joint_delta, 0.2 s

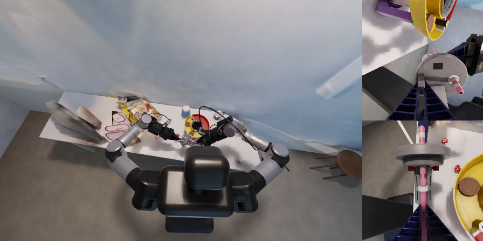R joints -54 -65 52 -113 -108 57 -121, 298 -42 205, -11 72 -69, 95 -12 -28, 9. L joints -52 62 -57 -81 141 70 84, 316 83 202, -24 -85 -47, 14 -51 85, 10. Camera -1 53 1270, 40 2 -92, 2 -100 -1

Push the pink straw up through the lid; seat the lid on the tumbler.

R473521504504510504530491 L500500500500500500500490
